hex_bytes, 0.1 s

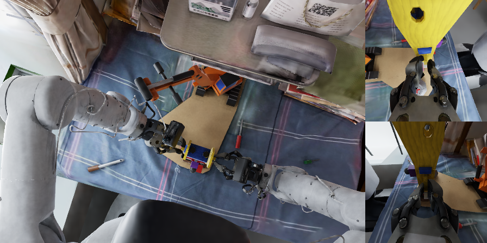R 96 1053 54, -94 12 32, 33 0 95, 8. L -7 1051 88, 78 51 -37, -41 -4 -91, 8. Camera 1192, 0 99 16, 100 0 0

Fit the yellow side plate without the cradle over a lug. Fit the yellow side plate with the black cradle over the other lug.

7FB7FC800800800800CDA80C80780B800800800CC5
